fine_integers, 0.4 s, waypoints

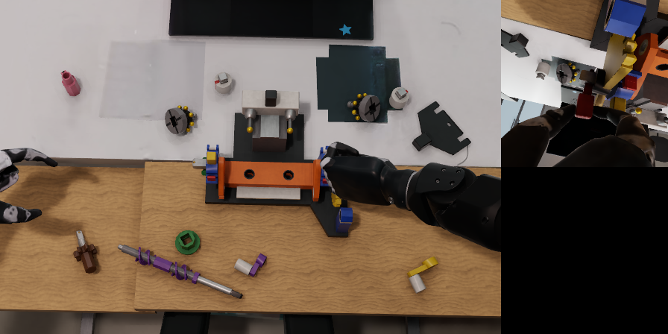R 514 -126 122, 73 3 -68, -22 96 -19, 16, tips 10 94 161, 10 136 176, -5 101 117, -19 108 113, -38 117 111. L 400 315 183, -7 -82 -57, 98 -17 13, 61, tips 9 92 160, 10 172 162, 26 112 111, 34 109 111, 57 108 108. Camera 119 -9 1117, 35 3 -94, 10 -100 0
51370,-12604,12156,-3575,22989,-1156,1579,1032,9425,16125,996,13598,17579,-490,10051,11740,-1938,10832,11306,-3829,11713,11051,39957,31486,18281,18104,14187,-8199,6104,890,9183,15969,1050,17207,16163,2585,11249,11116,3421,10898,11087,5742,10792,10763

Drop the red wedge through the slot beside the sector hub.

51271,-12672,11313,-3564,22984,-1269,0,1032,9410,16133,995,13588,17576,-488,10052,11731,-1938,10832,11306,-3829,11713,11051,39959,31491,18282,18093,14189,-8191,6400,903,9263,15963,1056,17119,16177,2583,11251,11106,3421,10898,11087,5742,10792,10763
